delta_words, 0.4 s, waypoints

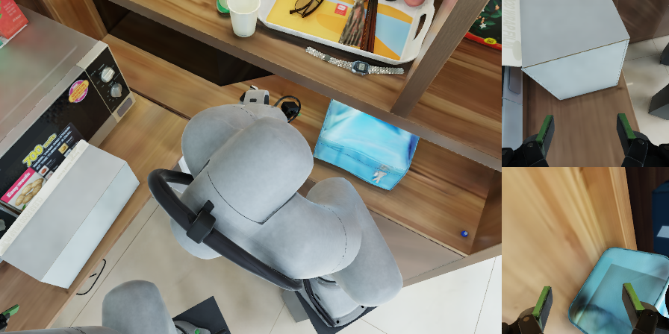R 119 951 607, 57 70 43, 58 -72 39, 78. L -601 926 90, 36 72 60, 78 12 -61, 72. Camera 1037, 0 90 43, 100 0 0

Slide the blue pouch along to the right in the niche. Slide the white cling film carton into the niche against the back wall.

R right 44 down 18 away 34 tipnear 5 ccw 3 tipright 13 close 3 L right 11 down 44 away 13 tipaway 3 ccw 2 tipleft 7 open 1
